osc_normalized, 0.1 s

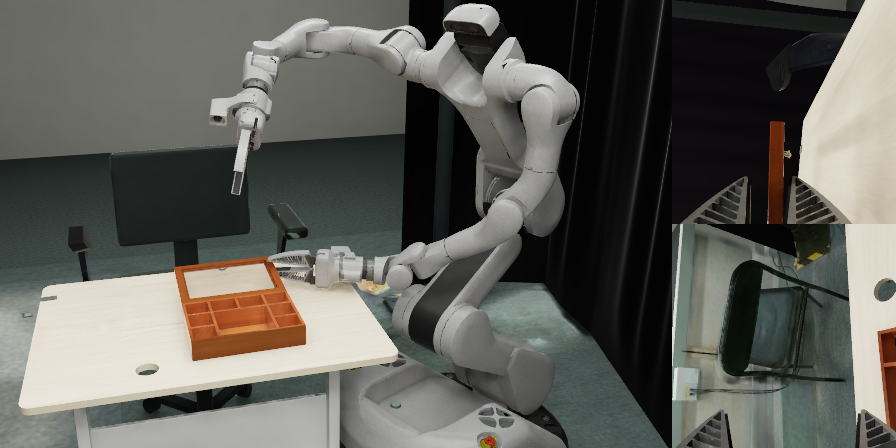R 580 -175 372, 58 54 -61, -27 -58 -77, 79. L 390 -318 62, 73 -69 4, -5 -10 -99, 24. Base. Camera 1454 1182 847, -61 -71 -34, -76 65 0

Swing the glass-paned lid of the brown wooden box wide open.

[0.000, 0.000, 0.000, 0.000, 0.000, 0.000, -0.34, -0.010, 0.001, 0.018, -0.009, -0.002, 0.000, 0.57, 0.000, 0.000, 0.000]
